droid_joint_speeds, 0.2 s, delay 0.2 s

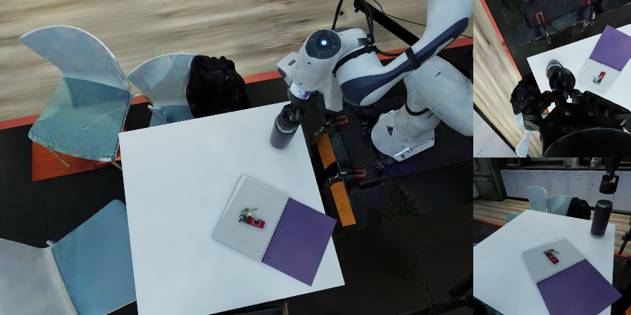R joints 27 -30 -45 -154 -29 130 23, 370 -110 331, 1 -2 -100, 32 95 -1, 23. Camera 633 247 1244, -6 -26 -96, -97 23 0

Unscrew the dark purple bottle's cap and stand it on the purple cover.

[0.18, 0.09, 0.18, -0.05, 0.13, 0.08, 0.28, 1.00]
